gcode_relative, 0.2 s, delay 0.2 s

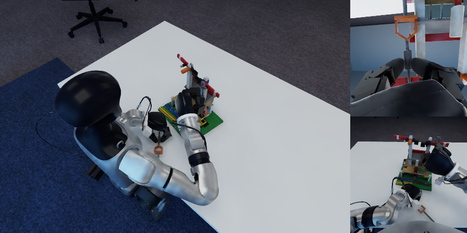R 337 -86 205, 97 -16 -20, 18 98 5, 9, tips -12 75 127, -11 92 123, -49 43 59. L 179 -9 11, -22 -21 -95, 68 -73 0, 10, tips 5 73 124, 6 90 130, 46 40 57. Camera -106 -358 794, 43 39 -81, 67 -74 0

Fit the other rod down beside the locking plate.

T1 G91 G1 X0.7 Y-0.2 Z-5.6 A0.0 B0.7 C0.0 S0.0
T2 G91 G1 X-0.2 Y0.1 Z13.0 A0.0 B0.0 C0.0 S0.0
